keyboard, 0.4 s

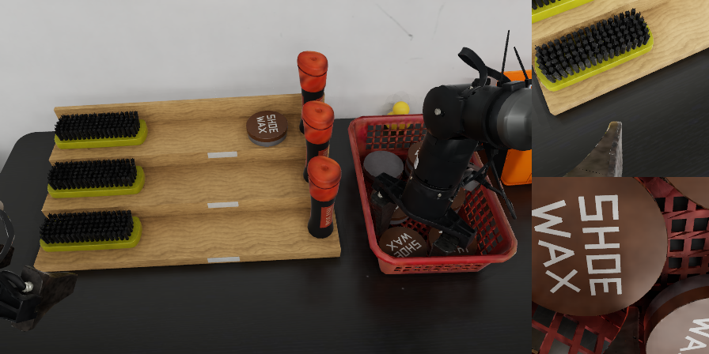R 176 549 348, -12 98 -14, 68 -2 -74, 73. L -263 406 236, 26 78 57, 91 -1 -41, 82. Camera 569, -3 75 66, 100 4 0

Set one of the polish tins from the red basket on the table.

R> w1 x1
